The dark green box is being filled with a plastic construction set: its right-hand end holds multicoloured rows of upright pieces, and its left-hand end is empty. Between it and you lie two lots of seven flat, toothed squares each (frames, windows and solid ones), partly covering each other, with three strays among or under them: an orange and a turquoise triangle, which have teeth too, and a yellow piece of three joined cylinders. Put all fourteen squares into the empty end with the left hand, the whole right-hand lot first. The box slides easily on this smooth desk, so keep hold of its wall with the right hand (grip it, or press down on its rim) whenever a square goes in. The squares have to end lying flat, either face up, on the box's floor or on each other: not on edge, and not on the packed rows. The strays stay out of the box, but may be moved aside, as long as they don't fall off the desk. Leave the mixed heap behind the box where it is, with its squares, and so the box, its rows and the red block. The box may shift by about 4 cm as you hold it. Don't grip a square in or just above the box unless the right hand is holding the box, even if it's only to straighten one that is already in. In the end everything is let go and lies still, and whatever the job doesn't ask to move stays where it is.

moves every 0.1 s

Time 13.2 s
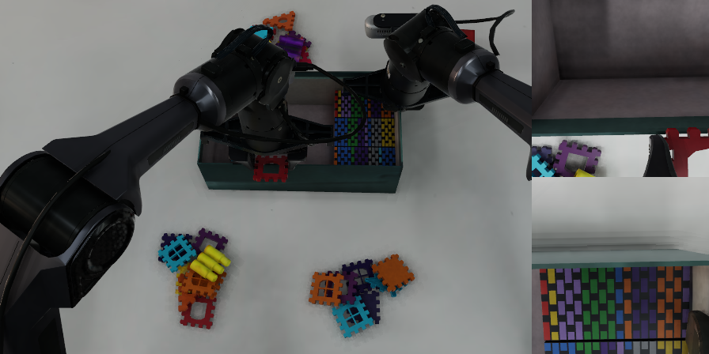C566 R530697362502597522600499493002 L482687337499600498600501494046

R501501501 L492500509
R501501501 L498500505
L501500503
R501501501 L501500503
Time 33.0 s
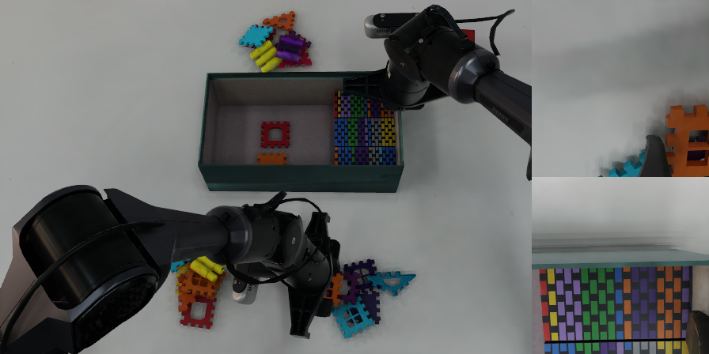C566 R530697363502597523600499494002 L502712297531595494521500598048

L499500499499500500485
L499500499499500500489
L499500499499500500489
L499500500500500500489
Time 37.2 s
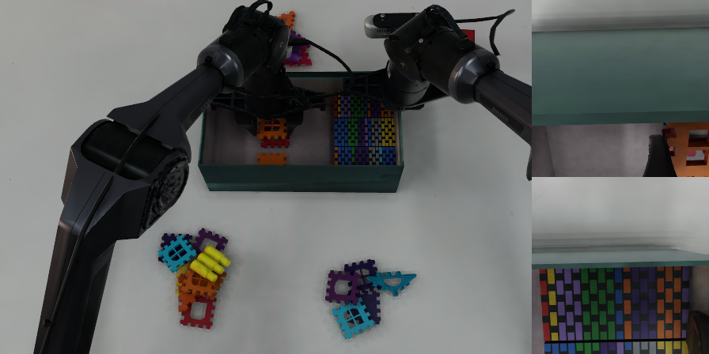C566 R530697363502597523600499494002 L482708360498600497600501495047

L502518503
L502512504
L502508503501501499514
L501507502501501499511
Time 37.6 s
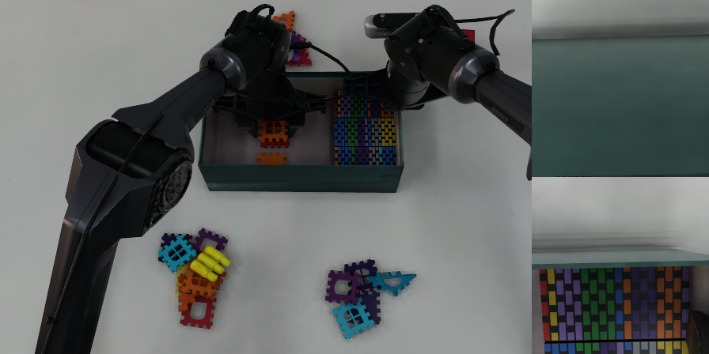C566 R530697363502597523600499494002 L482709361499600498600501494049

L501507501501501499507
L501507501
L501507500
L500506499
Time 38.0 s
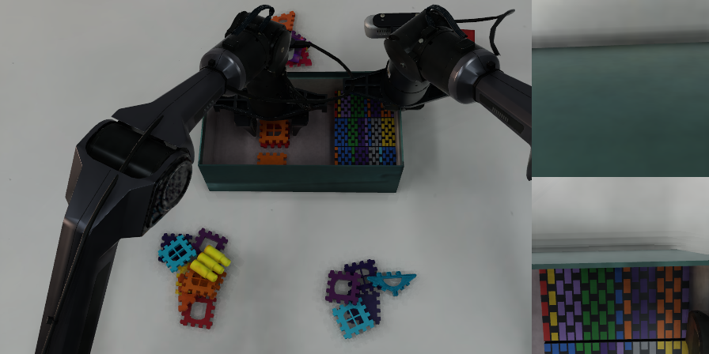C566 R530697363502597523600499494002 L483710362500600499600500494057

L500506498
L500505498
L500503499
hold
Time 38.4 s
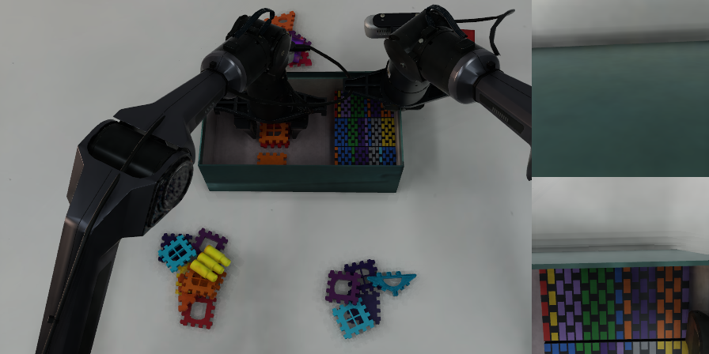C566 R530697363502597523600499494002 L483711361499600499600501493057

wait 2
L500486500
L500472499
L500449499504500498500
L501428500508500496500
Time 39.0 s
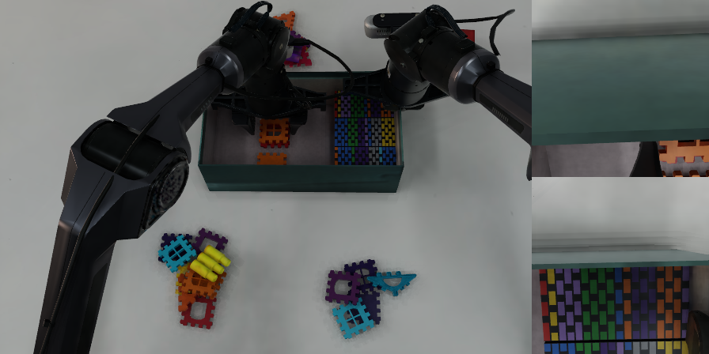C566 R530697363502597523600499494002 L483704361500600500600500493057

L506432494509504496500
L509446486506507497500
L522470466501521499500
L534485449497533501500
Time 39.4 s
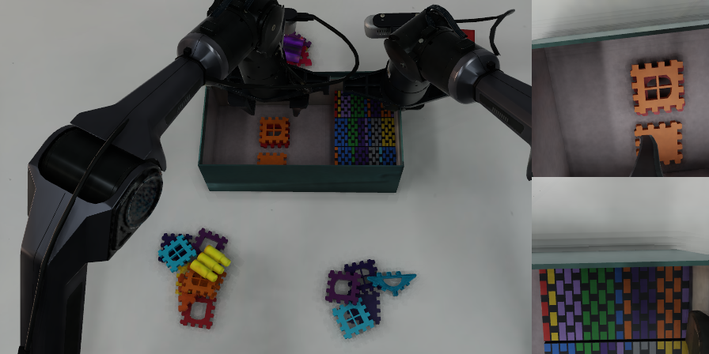C566 R530697363502597523600499494002 L486689357504600507598497481057

L546492434495543501500
L553494426495548501500
L553494425496550500500
L551494427497550499500
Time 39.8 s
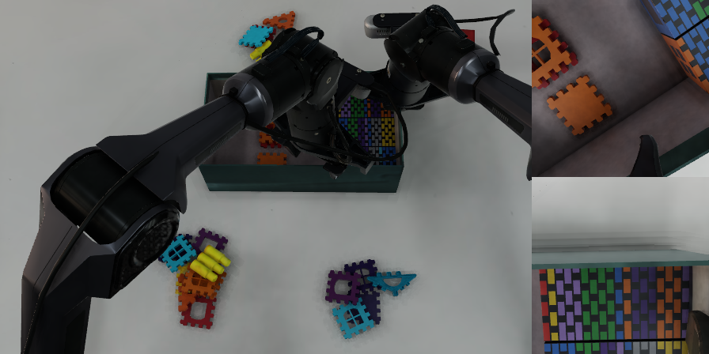C566 R530697363502597523600499494002 L501689335504600499575496434057

L550495428497549498495
L549496427498547498495
L546500430497545498500
L541501436498544498500
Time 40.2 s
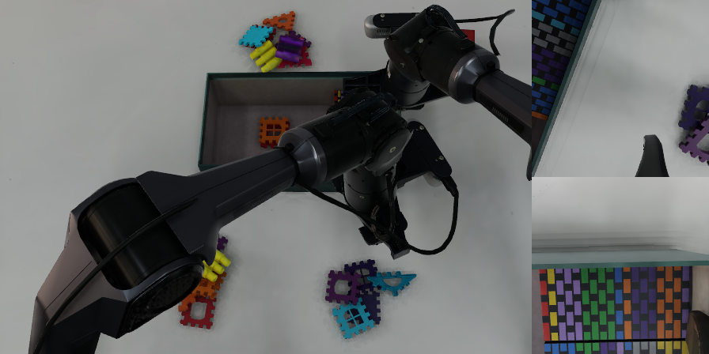C566 R530697363502597523600499494002 L515689315504600495538494408052

L531510452497532500500
L523519463497521502500
L515520477497510502500
L509517486498504502500
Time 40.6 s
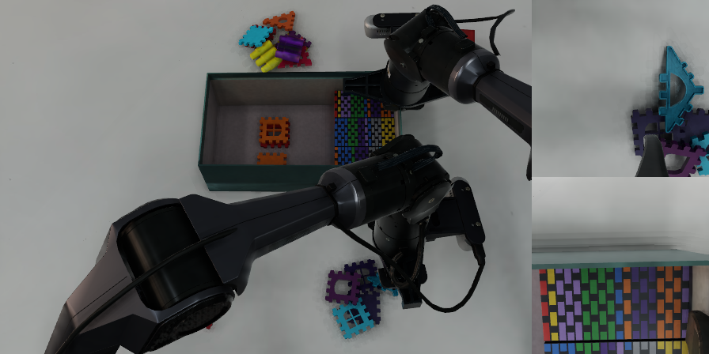C566 R530697363502597523600499494002 L522695301500600490509490401052

L507508494
L506502497
L506498498
L506497498
